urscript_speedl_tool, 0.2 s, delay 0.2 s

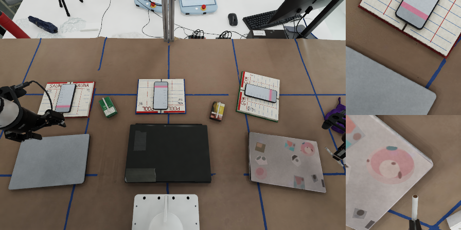R 681 611 45, 24 89 -40, 86 0 51, 4. L -450 540 133, 0 100 -1, 85 0 53, 87. Camera 691, 1 94 35, 100 -1 0

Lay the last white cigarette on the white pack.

speedl(in_tool([-0.069, 0.122, 0.095, -0.04, 0.02, -0.06]), a=5) # right
rq_move(255) # right
speedl(in_tool([0.000, 0.000, 0.000, 0.00, 0.00, 0.00]), a=5) # left
rq_move(0) # left
